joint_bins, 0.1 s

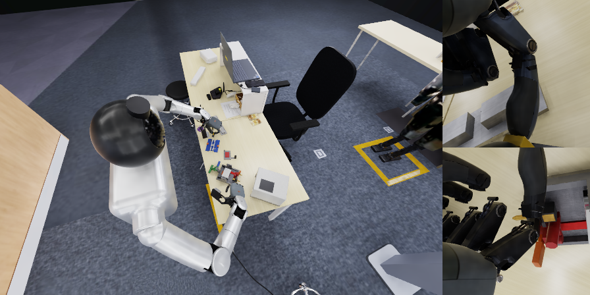R joints -42 -34 67 -82 30 26 -29, 322 -159 71, -31 13 -94, 39 92 0, 37, tips 22 90 50, 6 151 132, -22 87 78, -43 102 82, -63 120 75. L joints -31 42 -49 -73 -41 -18 -17, 403 329 48, -4 0 -100, -84 54 3, 3, tips 20 -61 65, 13 -120 128, -18 -101 59, -38 -117 63, -56 -130 67. Camera 177 -462 1081, 19 52 -83, 94 -34 0

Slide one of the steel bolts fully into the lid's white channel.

128 128 128 128 128 128 128 99 128 128 128 128 128 128 128 128 128 128 128 128 128 128 128 128 127 128 130 127 129 130 0 128 128 128 128 128 128 128 128 128 128 128 128 128 128 128
